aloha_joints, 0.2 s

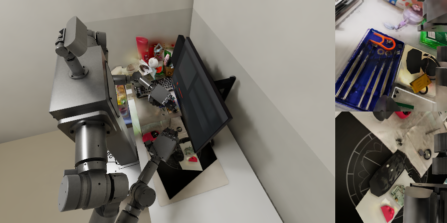R joints -130 58 -129 145 127 5 43, 267 -184 139, 7 28 -96, -96 -23 -14, 61, tips -61 -57 143, -75 -127 142, -51 -144 139, -6 -90 63. L joints -73 -80 -82 106 -87 -45 -67, 370 136 46, 17 17 -97, 83 -55 5, 63, tips -58 76 134, -69 146 128, -47 172 130, -11 105 33. Camera 181 -537 973, 16 55 -82, 96 -28 0
[-1.266, -1.401, -1.426, 1.844, -1.512, -0.794, -1.165, 0.49, -0.058, 0.076, 0.134, -0.069, 0.146, 0.128, -0.047, 0.172, 0.130, -0.011, 0.105, 0.033, -2.277, 1.008, -2.253, 2.539, 2.208, 0.085, 0.744, 0.49, -0.061, -0.057, 0.143, -0.075, -0.127, 0.142, -0.051, -0.144, 0.139, -0.006, -0.090, 0.063]

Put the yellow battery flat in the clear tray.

[-1.293, -1.393, -1.412, 1.823, -1.509, -0.809, -1.122, 0.48, -0.058, 0.077, 0.133, -0.068, 0.143, 0.127, -0.045, 0.168, 0.130, -0.011, 0.105, 0.032, -2.277, 1.008, -2.253, 2.539, 2.208, 0.085, 0.744, 0.50, -0.061, -0.057, 0.143, -0.075, -0.126, 0.141, -0.051, -0.144, 0.139, -0.006, -0.090, 0.064]
